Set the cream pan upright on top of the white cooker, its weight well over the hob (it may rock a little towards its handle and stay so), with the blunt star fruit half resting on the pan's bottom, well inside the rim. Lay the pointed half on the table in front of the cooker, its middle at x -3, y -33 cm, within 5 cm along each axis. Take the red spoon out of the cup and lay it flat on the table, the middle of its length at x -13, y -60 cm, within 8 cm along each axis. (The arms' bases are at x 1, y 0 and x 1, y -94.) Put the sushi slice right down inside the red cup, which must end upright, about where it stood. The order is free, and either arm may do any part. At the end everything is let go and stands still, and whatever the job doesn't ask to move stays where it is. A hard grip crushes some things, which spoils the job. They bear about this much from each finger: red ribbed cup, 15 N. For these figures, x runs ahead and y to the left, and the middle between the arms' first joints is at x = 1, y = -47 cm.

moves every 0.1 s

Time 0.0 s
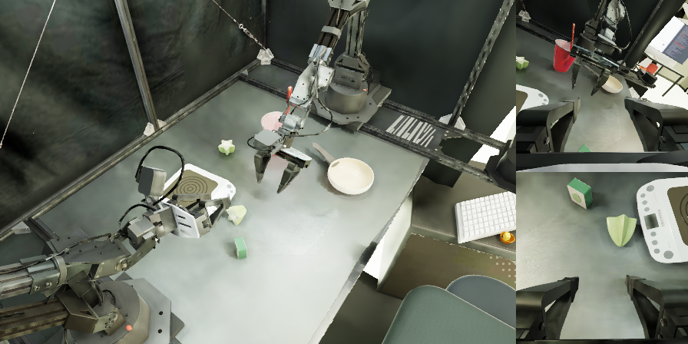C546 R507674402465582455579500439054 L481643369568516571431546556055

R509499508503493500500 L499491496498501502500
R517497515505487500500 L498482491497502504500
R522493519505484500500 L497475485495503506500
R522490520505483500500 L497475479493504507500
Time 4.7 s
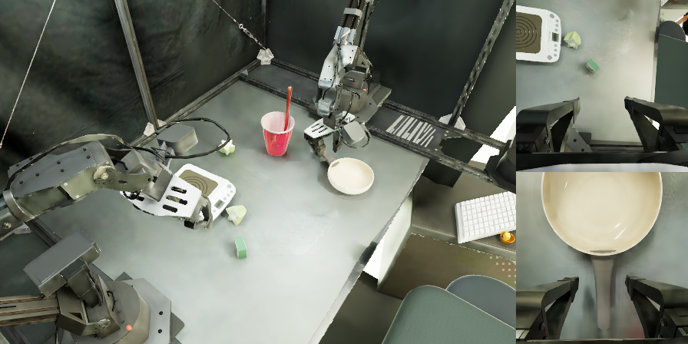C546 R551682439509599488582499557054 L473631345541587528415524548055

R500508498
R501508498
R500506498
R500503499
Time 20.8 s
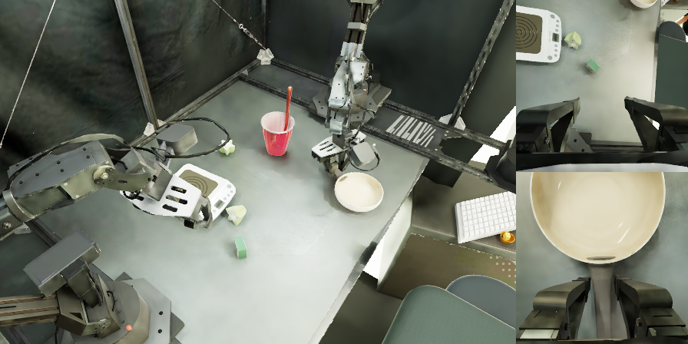C546 R555684423508599487586500552026 L473631345540587529415524548055

R498493494
R498493493
R498493494
R499495496
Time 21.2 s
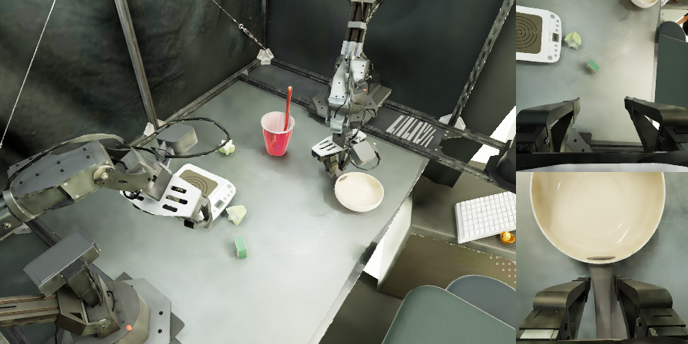C546 R555683423508599486586501551026 L473631345540587529415524548055

R499497497
R500498498
hold
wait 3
R500483500
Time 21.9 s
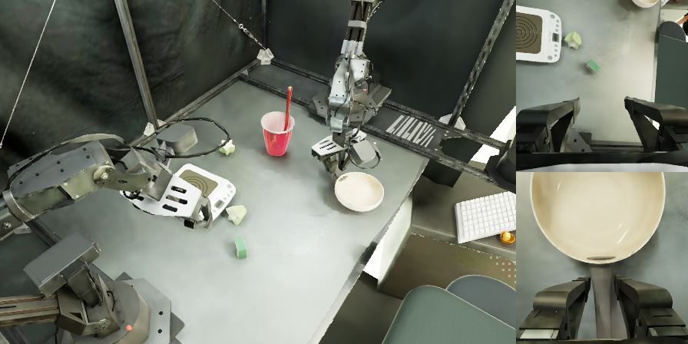C546 R555682422507599485586501551026 L473631345540587529415524548055

R498465499
R480458496501504500490
R463460493501506500490
R453473493501508500490
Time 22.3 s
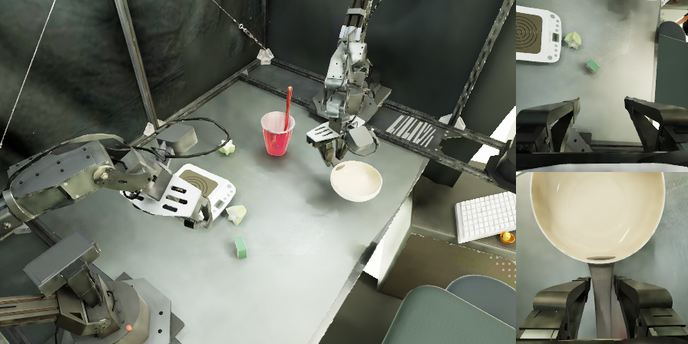C546 R548668419507599484588501547026 L473631345540587529415524548055

R453484494501508500490
R456494493502506500490
R470499496502503500490
R470501496502503499490
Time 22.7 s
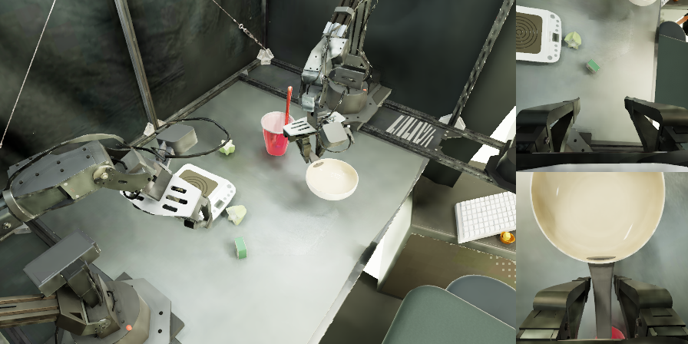C546 R535664417506599484592501540026 L473631345540587529415524548055

R465501495501504500490
R458501494501506499490
R469502497501504499490
R469502498502504499490
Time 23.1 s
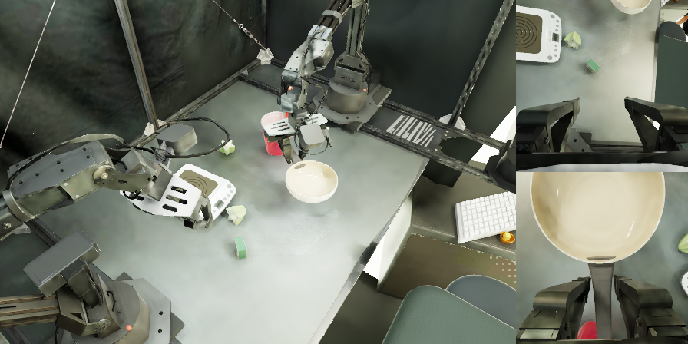C546 R523663415505599484594501535026 L473631345540587529415524548055

R465501497501504500490
R458501498501505500490
R467502501501504500490
R467502502501504499490
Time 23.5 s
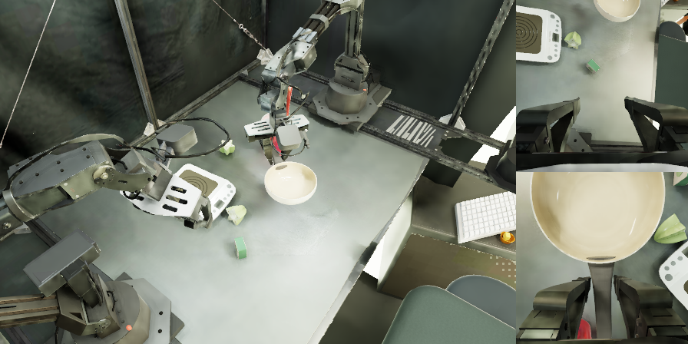C546 R512662413504599484596501529026 L473631345540587529415524548055

R464501502501504499490
R458500503501505499490
R468502504501504499490
R469501505501504500490
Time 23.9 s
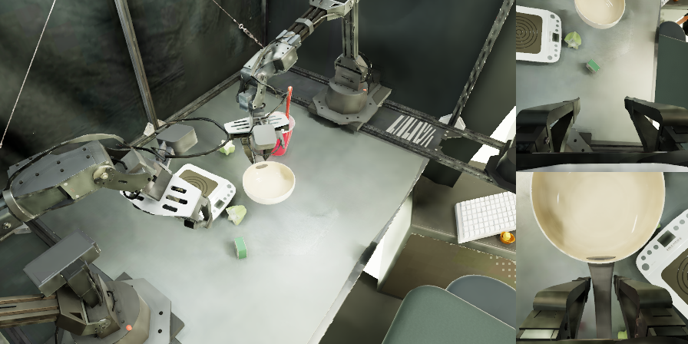C546 R500661414504599484597500524026 L473631345540587529415524548055

R465501505501504500490
R459500507501504500490
R468501508501503500490
R468500509501504500490
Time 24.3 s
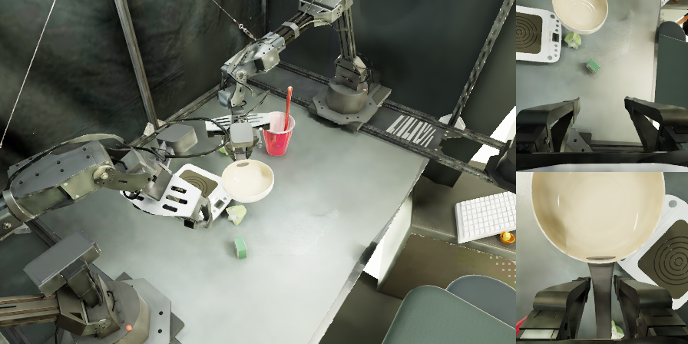C546 R489661415503599484598500519026 L473631345540587529415524548055

R465500509501504499490
R460499511501505499490
R468500511500504500490
R468501512500504500490
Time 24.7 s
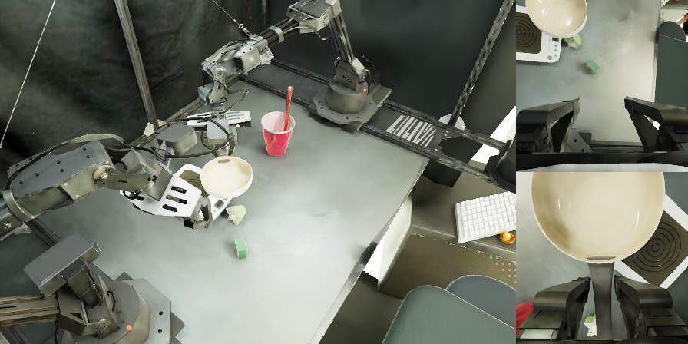C546 R477660418502599485599500513026 L473631345540587529415524548055

R466502511501504500490
R461502513501504500490
R470502512501504500490
R470506513500504500490
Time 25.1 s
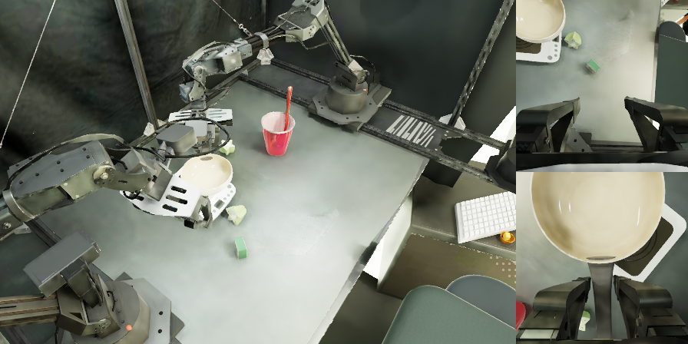C546 R466661421502599485600500508026 L473631345540587529415524548055

R467511511500504500490
R465513511500505500490
R474510510500504500490
R485513508
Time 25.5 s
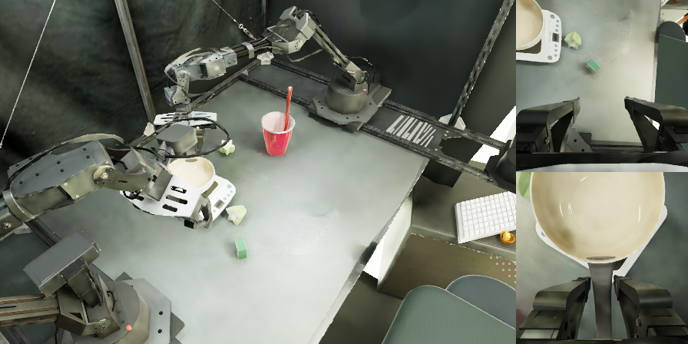C546 R456665424501599485600499503026 L473631345540587529415524548055

R493517504
R497518501
R499519503
R500517502
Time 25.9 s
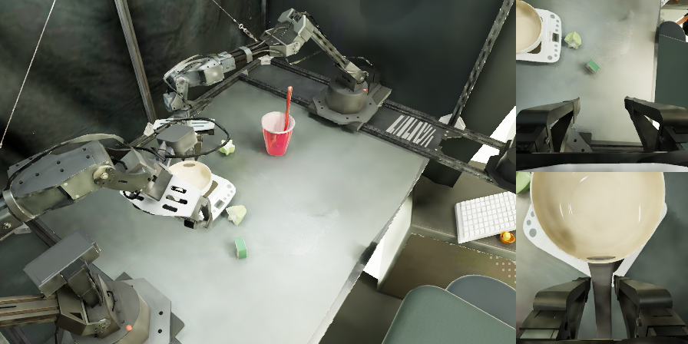C546 R455670423500599485600500502026 L473631345540587529415524548055

R500515503501501499490
R501513503
R501513503
R500512504
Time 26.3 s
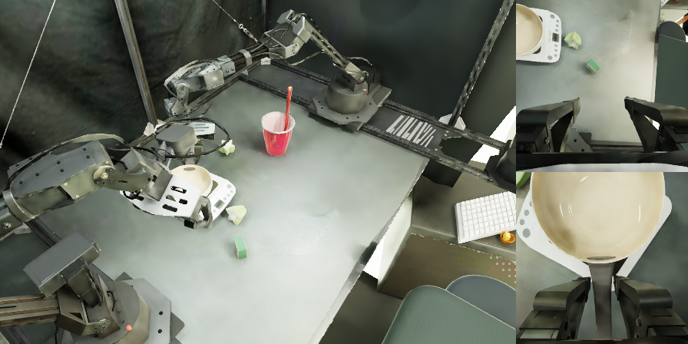C546 R455674423500599485600500502026 L473631345540587529415524548055

R500513504
R500510505
R501507504
R501505504
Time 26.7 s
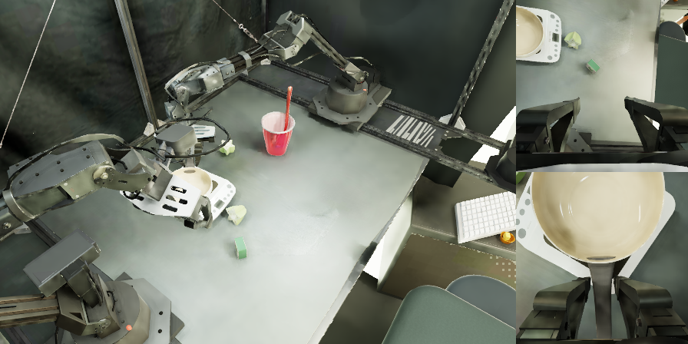C546 R455675423500599485600500502026 L473631345540587529415524548055

R501504504
R501504504
R501503503
R500502503
R500501503
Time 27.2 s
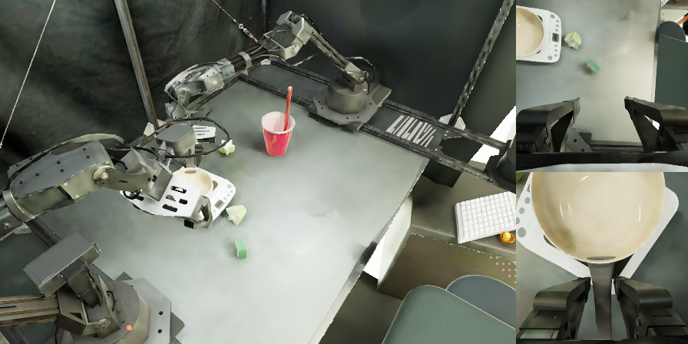C546 R455676424501599485600500502026 L473631345540587529415524548055

R500501502
R500500502
hold
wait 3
R500499501500500500529
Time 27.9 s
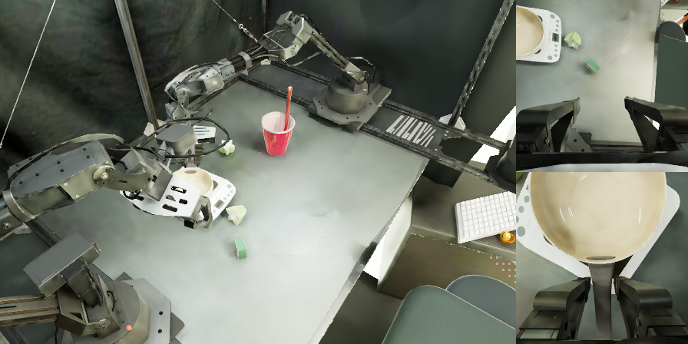C546 R455677424501599486600500502028 L473631345540587529415524548055

R499499501500500500529
R500500500500500500524
R500499498499500500506
R500498497
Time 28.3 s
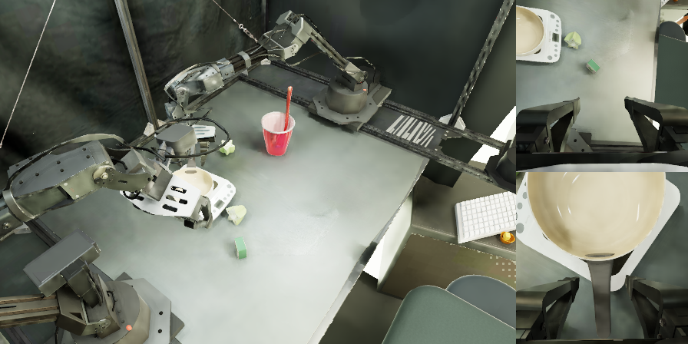C546 R455677425501599486600499501053 L473631345540587529415524548055

R501499497
R500499497
R501482501
R501465502
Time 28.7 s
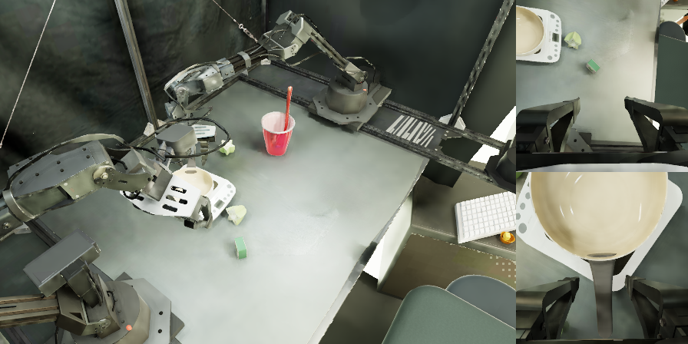C546 R456676425503599486600497502053 L473631345540587529415524548055

R513450509506500502488
R525441514511501505488
R534450515513501506493
R540466513512500505500
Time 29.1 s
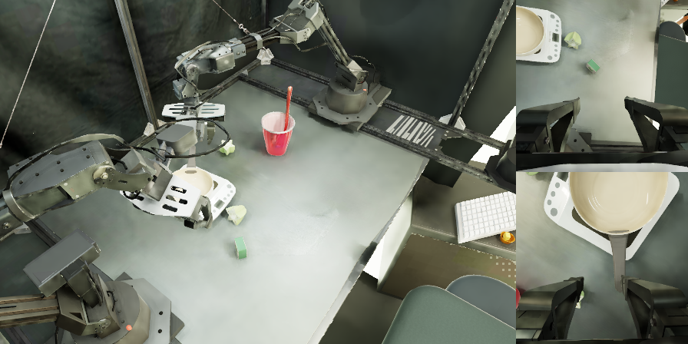C546 R464660431499600499600501500043 L473631345540587529415524548055

R540477513512500504500
R526483510508500503500
R525485512508501503500
R531488515510501503500
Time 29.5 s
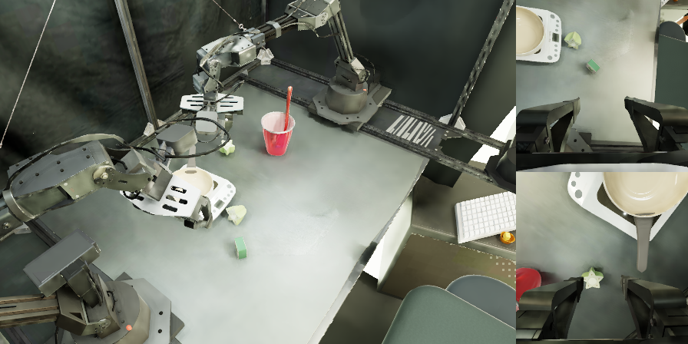C546 R474656435496599511600504500043 L473631345540587529415524548055

R537485516512501504500
R528489509509500503500
R528490511509500502500
R532490515510501503500
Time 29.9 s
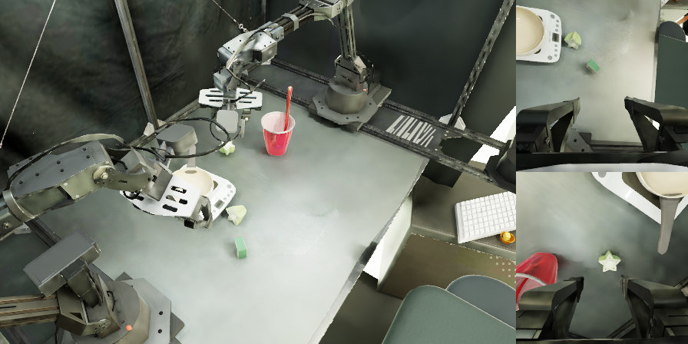C546 R484652440494597522600507500042 L473631345540587529415524548055

R537488517512501503500
R528491510508499503500
R528492511509500502500
R531492516511501503500
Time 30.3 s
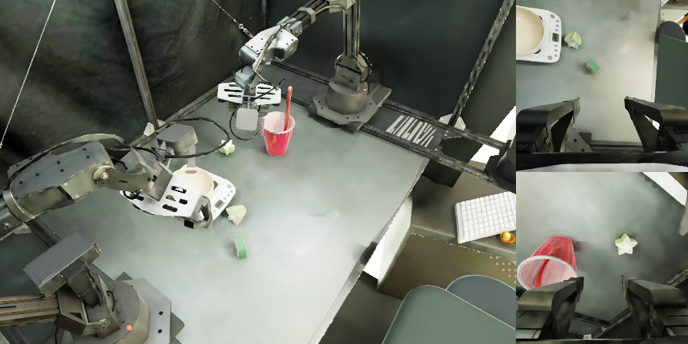C546 R495649444491594533600509500042 L473631345540587529415524548055

R537490518513501503500
R527492512509500503500
R527493513509500502500
R531494518511501502500
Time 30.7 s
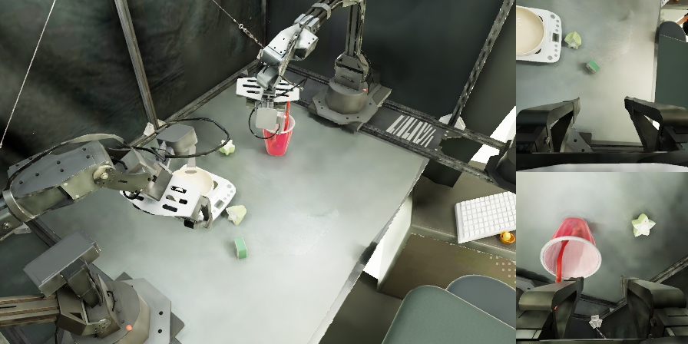C546 R505646449489589543599512500042 L473631346540587529415524548055

R536493520513501503500
R527496514510499502500
R525498516510500503500
R528501522511501503500
